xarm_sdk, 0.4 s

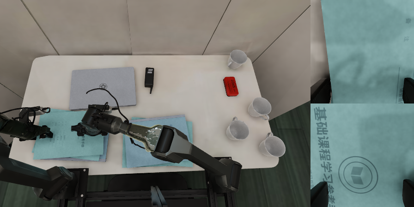R 202 225 46, 4 25 -97, 5 -97 -25, 67. L 194 448 24, 0 -22 -97, 5 -97 22, 68. Camera -8 1 864, 38 -6 -92, -4 -100 5
right.set_servo_cartesian([202.3, 225.5, 45.6, -165.6, -2.8, 2.4])
right.set_gripper_position(569)
left.set_servo_cartesian([194.4, 448.3, 23.5, 167.1, 0.7, 2.6])
left.set_gripper_position(576)

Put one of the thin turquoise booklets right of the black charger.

right.set_servo_cartesian([205.2, 218.3, 30.2, -168.3, -2.3, 2.0])
right.set_gripper_position(566)
left.set_servo_cartesian([198.5, 465.1, 30.3, 169.1, -0.7, 2.5])
left.set_gripper_position(574)
